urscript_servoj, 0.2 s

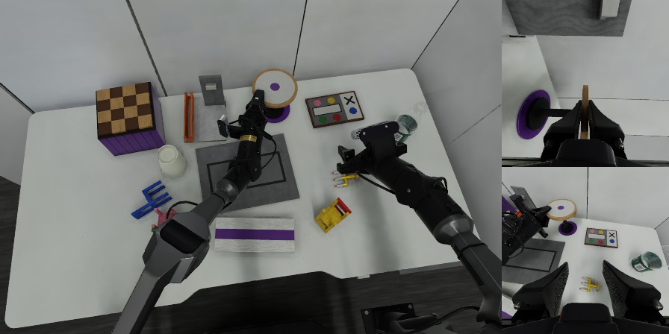R joints 2 85 -49 27 14 -34, 399 -263 176, 72 15 -68, 22 -98 1, 58. L joints -39 157 -122 -39 -36 -56, 604 -70 109, 96 -28 -2, 1 -1 100, 10. Camera 109 12 860, 36 -4 -93, -12 -99 0
servoj([0.0387, 1.4877, -0.8610, 0.4736, 0.2412, -0.6004]) # right
rq_move(106) # right
servoj([-0.6850, 2.7375, -2.1310, -0.6821, -0.6331, -0.9790]) # left
rq_move(229) # left

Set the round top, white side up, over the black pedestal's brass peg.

rq_move(105) # right
servoj([-0.6931, 2.7325, -2.1222, -0.6876, -0.6587, -0.9785]) # left
rq_move(255) # left
